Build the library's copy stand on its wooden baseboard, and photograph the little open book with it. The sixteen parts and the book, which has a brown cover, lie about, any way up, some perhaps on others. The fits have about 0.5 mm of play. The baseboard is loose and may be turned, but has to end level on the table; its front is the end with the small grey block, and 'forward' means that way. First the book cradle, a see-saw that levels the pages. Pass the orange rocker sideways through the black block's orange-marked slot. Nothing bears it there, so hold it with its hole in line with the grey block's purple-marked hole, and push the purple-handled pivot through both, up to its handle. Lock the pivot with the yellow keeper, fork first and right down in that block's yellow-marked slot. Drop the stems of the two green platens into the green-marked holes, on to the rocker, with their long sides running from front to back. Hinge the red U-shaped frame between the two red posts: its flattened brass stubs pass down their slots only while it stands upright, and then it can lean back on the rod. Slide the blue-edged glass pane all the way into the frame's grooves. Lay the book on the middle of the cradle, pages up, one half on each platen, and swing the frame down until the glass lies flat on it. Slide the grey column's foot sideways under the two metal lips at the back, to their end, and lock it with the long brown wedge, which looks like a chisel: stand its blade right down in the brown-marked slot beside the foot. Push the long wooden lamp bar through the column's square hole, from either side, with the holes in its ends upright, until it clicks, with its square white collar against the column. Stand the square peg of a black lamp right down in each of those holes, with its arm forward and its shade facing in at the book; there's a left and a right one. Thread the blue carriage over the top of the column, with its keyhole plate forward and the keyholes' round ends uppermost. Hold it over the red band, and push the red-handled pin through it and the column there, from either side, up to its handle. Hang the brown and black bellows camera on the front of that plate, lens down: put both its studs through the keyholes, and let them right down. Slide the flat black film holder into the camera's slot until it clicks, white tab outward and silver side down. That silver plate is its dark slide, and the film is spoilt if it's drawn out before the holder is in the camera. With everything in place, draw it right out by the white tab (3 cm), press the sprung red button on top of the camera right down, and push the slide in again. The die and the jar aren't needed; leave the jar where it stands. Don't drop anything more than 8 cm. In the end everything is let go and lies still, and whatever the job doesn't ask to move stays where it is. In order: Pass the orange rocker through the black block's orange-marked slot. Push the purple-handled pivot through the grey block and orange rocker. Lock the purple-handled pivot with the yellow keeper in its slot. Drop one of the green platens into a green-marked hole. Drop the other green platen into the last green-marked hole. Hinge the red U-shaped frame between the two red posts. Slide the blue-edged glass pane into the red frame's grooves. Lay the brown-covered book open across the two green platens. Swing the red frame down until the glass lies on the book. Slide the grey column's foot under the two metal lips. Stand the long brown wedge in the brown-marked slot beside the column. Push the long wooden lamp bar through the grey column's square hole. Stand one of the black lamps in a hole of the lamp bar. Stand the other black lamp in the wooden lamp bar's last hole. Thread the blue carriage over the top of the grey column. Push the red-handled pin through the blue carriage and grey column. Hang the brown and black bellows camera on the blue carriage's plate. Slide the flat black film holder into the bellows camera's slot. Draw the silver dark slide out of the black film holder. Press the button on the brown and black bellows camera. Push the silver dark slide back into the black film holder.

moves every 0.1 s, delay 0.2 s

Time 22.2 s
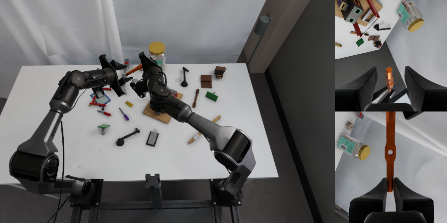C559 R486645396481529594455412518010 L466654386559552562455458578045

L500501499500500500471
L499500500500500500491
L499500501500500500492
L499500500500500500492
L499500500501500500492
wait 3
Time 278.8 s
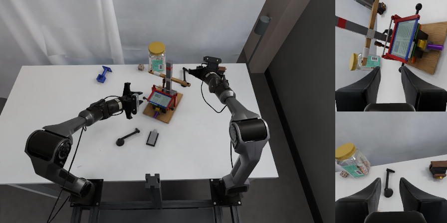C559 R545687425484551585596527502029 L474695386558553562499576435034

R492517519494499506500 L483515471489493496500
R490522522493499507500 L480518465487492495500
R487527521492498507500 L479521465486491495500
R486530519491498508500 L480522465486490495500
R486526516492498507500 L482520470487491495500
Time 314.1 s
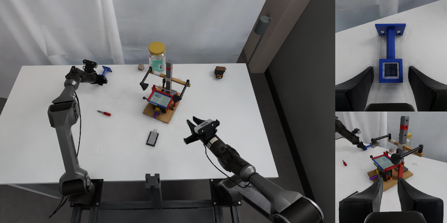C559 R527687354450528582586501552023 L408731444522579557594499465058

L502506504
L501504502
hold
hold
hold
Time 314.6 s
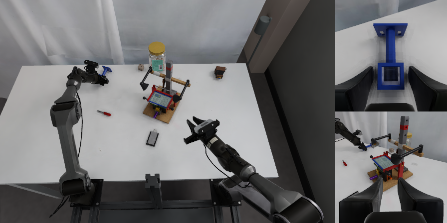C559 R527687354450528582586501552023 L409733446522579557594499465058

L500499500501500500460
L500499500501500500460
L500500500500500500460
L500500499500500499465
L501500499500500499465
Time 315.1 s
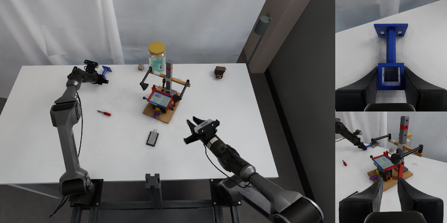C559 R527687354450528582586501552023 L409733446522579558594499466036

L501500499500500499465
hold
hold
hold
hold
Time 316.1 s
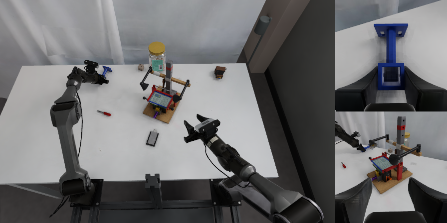C559 R528686355452528583587506549063 L409732446523579557594498466036

R504502504492506508500 L503468502504500503490
R503502503494505506500 L507474500505501504490
R502501503495503505500 L509478499505501505490
R502501503495503504500 L508480500505501505490
R502501502496503503500 L505483501505500505490
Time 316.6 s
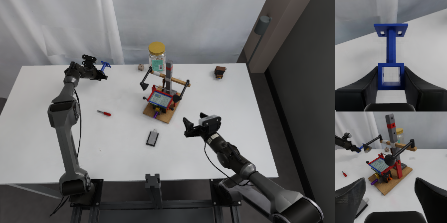C559 R530685357456531584589523539077 L410722445521578559594500465036

R502502502497502501500 L503484502504500504490
R502502502497502502500 L503485502504500504490
R501501502497502502500 L503485502504500504490
R501501502497502502500 L504485502504500504490
R501501502 L503487502504499503490
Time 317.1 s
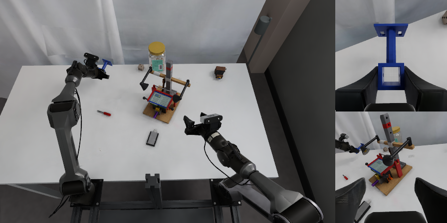C559 R530685358457533584589530534077 L413718445519577561593506464036

R501502501 L501489502503499502490
R501502501 L500491503
R501502501 L499493503
R501502501 L499493503
L499492503
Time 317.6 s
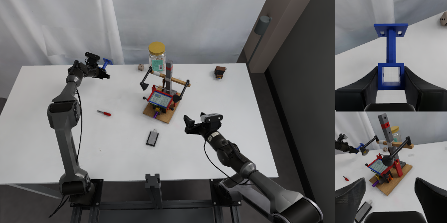C559 R531685358458533584589532532077 L414716444517576563593509464036

L500493503
L500494502
L500495502
L500497502
L500498501
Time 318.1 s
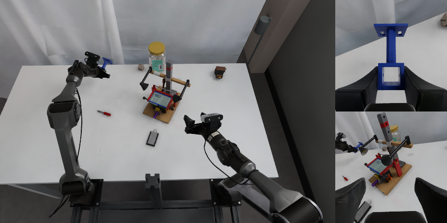C559 R531685359458534584589531532077 L414715445516576563593510465036

L500498501
hold
R501499501497502504500 L508488496504501503490
R502498503494505508500 L517476491508503507490
R502498504492506511500 L522470488510503509490
R502498503491507512500 L525470485511504510490
R502498503490508513500 L524473483511505509490
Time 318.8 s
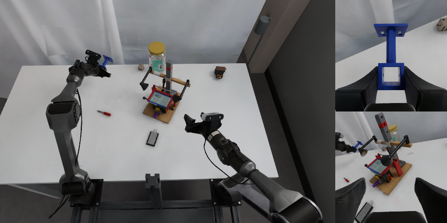C559 R531685359458535584589536529077 L417709444514572568592516464036

R502498503490508513500 L523475481511505509490
R502499502493505509500 L514485486508503507490
R501499501493505509500 L514486485508504507490
R500499501492505510500 L517484481509505506490
R500498502491506512500 L521481477510506507490
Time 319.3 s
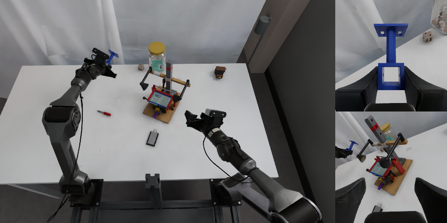C559 R532684360460539583584552516077 L427695438510561578587533463036

R500498501493505509500 L516486483508505506490
R500498501493505510500 L517487482508505505490
R499498500492505511500 L519487478509506505490
R499497501491506513500 L523485474511507506490
R498497500491506513500 L525483472512508504490
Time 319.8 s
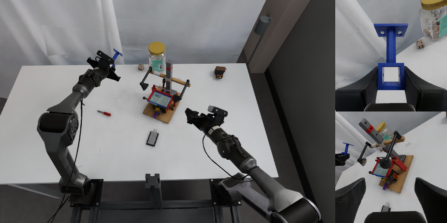C559 R532683361461542582578563505077 L434686430512551585581544462036

R497496500491506514500 L525484470512509503490
R497496500491506514500 L525485469511510502490
R497497500493504510500 L519491478508507501490
R497497499493504510500 L519493478507507500490
R496496499492504511500 L521494474508508500490
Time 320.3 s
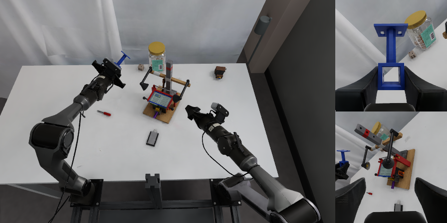C559 R531682361460544580566575492077 L445677419520537591574555461036

R496495499490505513500 L525493468509510500490
R497497499493504510500 L519495477507508500490
R496497498493503511500 L519496476507508499490
R495496498492503512500 L521497473507509499490
R493494498491504513500 L525497467507511498490
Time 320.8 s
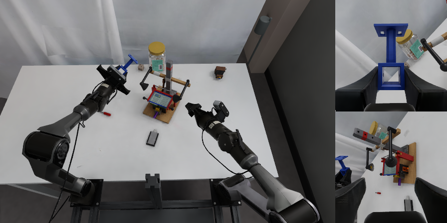C559 R530680361458546578554582481077 L454672409531525592569560460036

R494495499494502509500 L518499476505509499490
R494496498493503510500 L518500475504509498490
R493495497493502510500 L521501471504511497490
R492493497491503513500 L525501465505513496490
R494495498493502510500 L518503474503510497490
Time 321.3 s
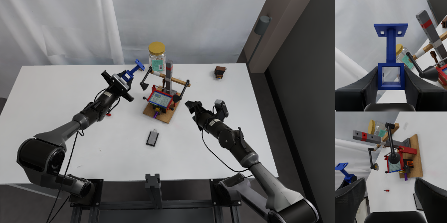C559 R528678361455547576541586471077 L463669398544515589565563457036

R495495498493502510500 L517503473503510497490
R495495498492502511500 L518503469503511496490
R493494497491503513500 L521503462503513496490
R494495497493502510500 L516504472502510497490
R493494497493502511500 L514504471501510497490
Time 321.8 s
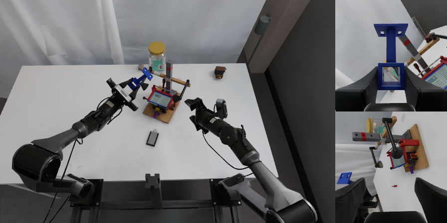C559 R526676360451548573527588461077 L472667386558507581561563451036

R492493497492502512500 L515505466501511496490
R490492497490502514500 L517505460501514496490
R492493497493501510500 L513505470500510497490
R490491497491502513500 L506505484499506498490
R488488496488502516500 L501506494
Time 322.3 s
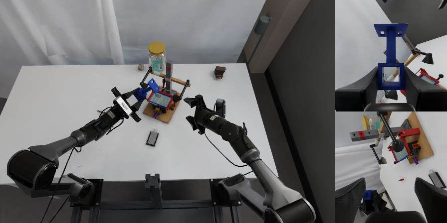C559 R523674360446548569513586451077 L479666372571500570555562445036

R485485495485503520500 L499507498
R483483494484502521500 L498508499
R483483495484502521500 L498508500
R483482495483502521500 L498507500
R482482495483501521500 L499505501
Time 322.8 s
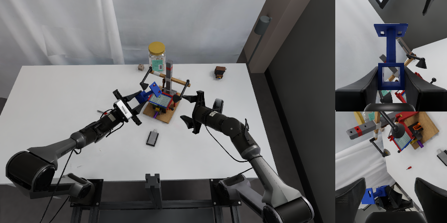C559 R518669358438546564493577437077 L480666369574498567554561442036

R482482495483501521500 L499503501
R483482496482501521500 L500502501
R483482496482501520500 L500503501
R483483497481500520500 L500502501
R484484498481500519500 L500502501
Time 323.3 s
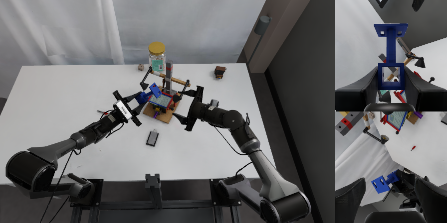C559 R512662357428542556472556422077 L480666369574499567554561442036

R484486500480500519500
R485487502480501518500
R486490504479501517500
R486493506478501516500
R486496507478501516500
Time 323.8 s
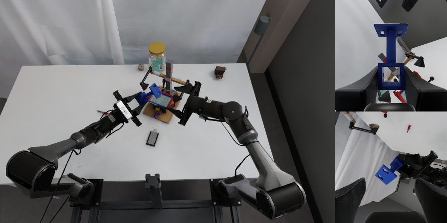C559 R506657358420537548460527412077 L480667369574499567554561442036

R487497508477502515500
R488497509477502515500
R488497509477502515500
R488497509477501515500
R488497510477501515500
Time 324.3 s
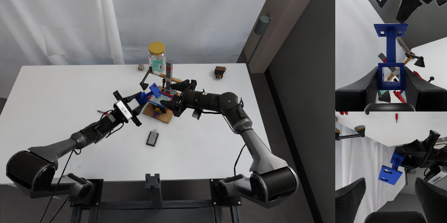C559 R501657363415535540455492411077 L480667369574499567554561442036

R485497509482501513500
R483498507486501510500
R485498503491500507500
R486498502495500505500
R487498502498500503500
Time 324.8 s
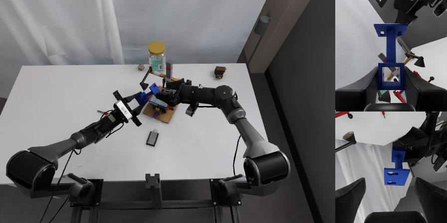C559 R496658367412532534455465418077 L480667369574499567554561442036

R488498503499501503500
R491498502
R492498502
R491498502
R490498502
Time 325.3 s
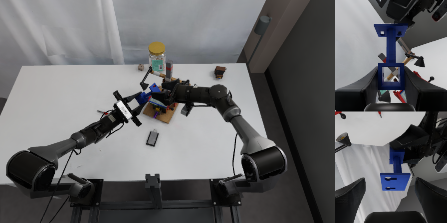C559 R492659368411532533456462419077 L480667369574499567554561442036

R490498502
R492497501
R495497500
R497496499
R497496499
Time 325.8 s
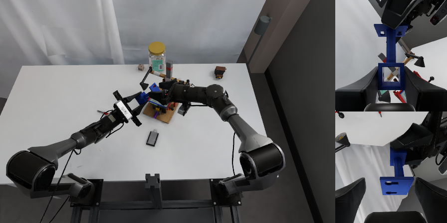C559 R490660369411532533456461419077 L480667369574499567554561442036

R497496499
R497496499
R498497499
R499498499
hold
hold
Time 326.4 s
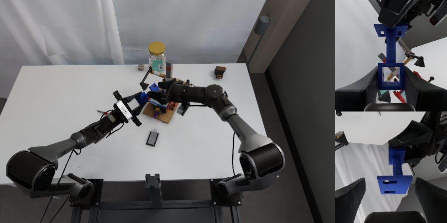C559 R489659369411530534456460419077 L480667369574499567554561442036

hold
R501500497501500499500
R501499494
R501499494
R501500495
R502501496
R502502497
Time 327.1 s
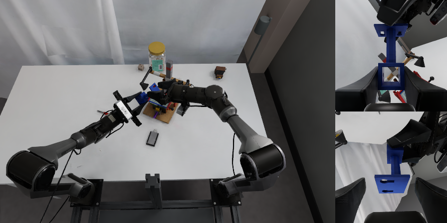C559 R489658369411530534456461419077 L480667369574499567554561442036

R502501497
R502501497
R501500498
hold
hold
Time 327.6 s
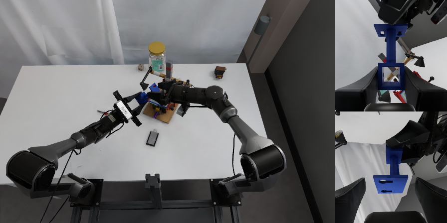C559 R489658368411530534456461419077 L480667369574499567554561442036

R501501500501500499460
R500501500500500499460
R500500500500500500460
R500500500500500500460
R500500500500500500460
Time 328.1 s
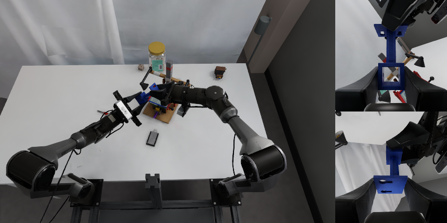C559 R489658368411530534456462419043 L480667369574499567554561442036

R500500500500500500460
R500500500500500500460
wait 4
L500500500500500500517
L500500500500500500517
L500500500500500500514
hold
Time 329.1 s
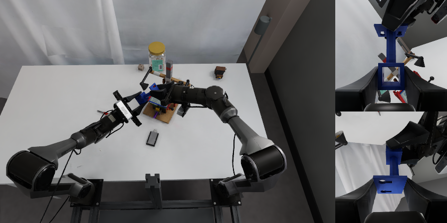C559 R489658368411530534456462419042 L480667369574499567554561442044

hold
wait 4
L495500495
L489500491
L481501483
L476501477
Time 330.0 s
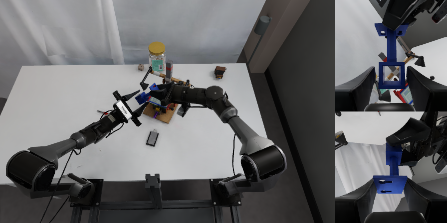C559 R489658368411530534456462419042 L479667369573500568554561442052

R500500502503501499490 L470508486499496502500
R500500504506501497490 L468515496497492504500
R500499505508501496490 L468519503496490505500
R500498507510502495490 L466523506496489506500
R500497509513503494490 L464526507495488507500
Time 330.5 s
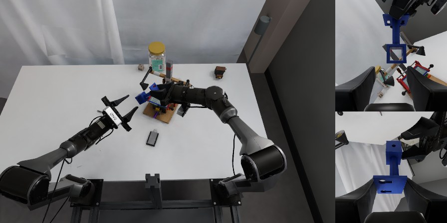C559 R489659368412531535455465418042 L468670365569502572556562445052

R500496511514503493490 L463527506495488508500
R500495508511502495490 L475519503496492506500
R501495508511502495490 L475520502495492506500
R501493509513503495490 L471523502494490507500
R501492511515503493490 L465527502493488508500
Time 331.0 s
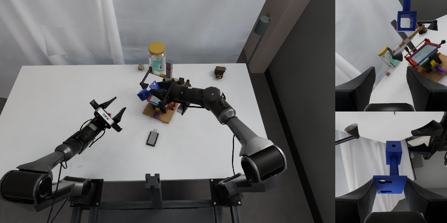C559 R490660372416533543450480416042 L454678369556510582560563451052

R501493509511503495490 L475520500495492506500
R502492509512503495490 L474520501495491507500
R502490510514503494490 L470522502493490508500
R502490510515503493490 L469525503492489508500
R503488511516503492490 L465527504490488509500
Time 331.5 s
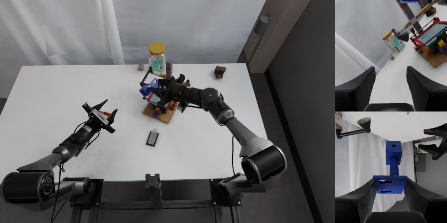C559 R490660375420533551446497416042 L442685370543520588561565455052

R503487512517504491490 L464529505489488511500
R503487510515503492490 L469526504490489509500
R504486510517504491490 L468525505489489510500
R505484511518504490490 L465525508487489511500
R504486509515503492490 L472519507489491509500
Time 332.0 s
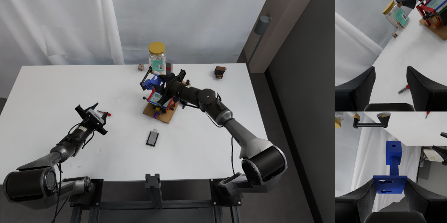C559 R492658380426531560443518420042 L429695372526534590559568457052

R505484510516504491490 L472520506488491510500
R505482511518505489490 L469522506486491511500
R506478512521506487490 L468525506482491512500
R507475513522507486490 L470526504479492512500
R508475512522507485490 L475525502478493512500
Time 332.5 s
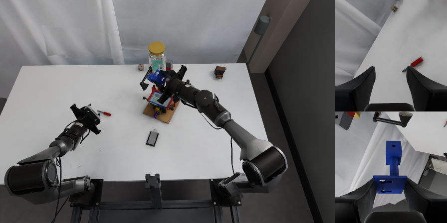C559 R494655384434528570443541429042 L417703375509551585554569453052

R509476511522507485490 L479525501477495512500
R510477511521508484490 L487522500476499511500
R509478512520508484490 L492520498476501509500
R511480511520509484490 L498517498477505508500
R512483511518510484490 L503515498477508508500
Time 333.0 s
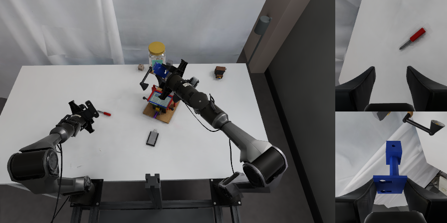C559 R498649389446521582449569449042 L408712377493574567547562437052

R511485512517510484490 L509512499477510508500
R509485512517510482490 L511510499478511508500
R507489513516511482490 L514508500479513508500
R506491513516512481490 L515507500480515508500
R503497515515513481490 L517505502481517508500
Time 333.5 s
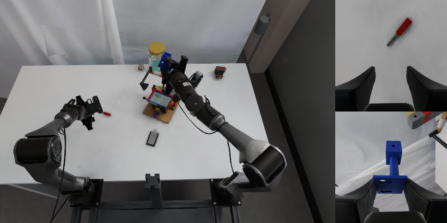C559 R503644393461511591461588473042 L409717379490589544532545417052

R501501516514513480490 L518503502482518508500
R496513519511513481490 L518502503484517508500
R492523521509513482490 L518501502486517508500
R491522518507510485490 L514501500489513506500
R490525515507509486490 L514500501489514507500
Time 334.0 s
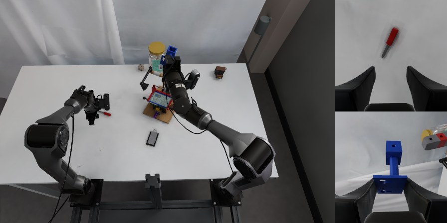C559 R504647398479504598481598492042 L416719382488596526507527404052

R489524513507508488490 L514500501489514508500
R490519510506506490490 L512500500490513507500
R493515506505503494490 L513499499488514508500
R496510503504502497490 L515499500487516509500
R498505502503501498490 L512499499490513507500
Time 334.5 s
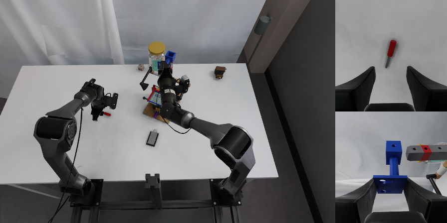C559 R501659403490502600497600498042 L423719385485597518488516402052

R498504501502500497490 L511500497490512507500
R498502501502500497490 L509501497491511507500
R498501501502500497490 L509501497491511507500
R498501501502500498490 L507500497492509506500
R498501501 L502502497494505504500
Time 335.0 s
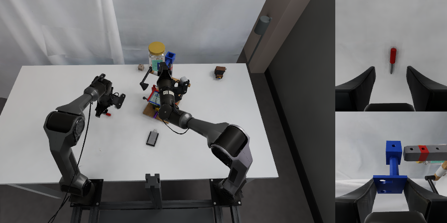C559 R501661404491500600497600499042 L429720386480597510471504405052

R498501501 L498505496496502503500
L496507496497501503500
L496508496498501502500
L496506497498501502500
L496505496498501502500
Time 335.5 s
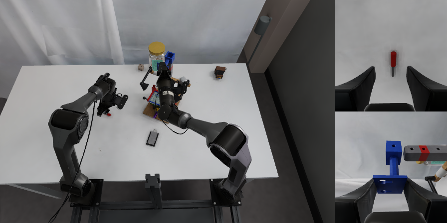C559 R500661404491499600499600501042 L430722386477597506466498406052

L497503496
L497502496
L497502496
L497502496
L497502496
L498501497
